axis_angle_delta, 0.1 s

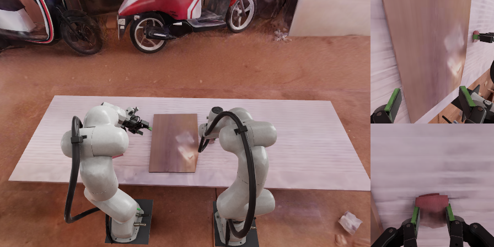R 510 -213 17, -1 0 -100, 5 -100 0, 44. L 481 235 142, 0 -66 -75, 0 -75 66, 90. Camera -195 -36 1254, 56 1 -83, 3 -100 0

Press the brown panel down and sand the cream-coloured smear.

right position: 0.0 0.0 0.0; rotation: 0.84 0.53 -0.01 0.1; gripper: 0.5
left position: 0.2 -0.1 0.3; rotation: -0.52 0.52 -0.67 0.1; gripper: 9.1
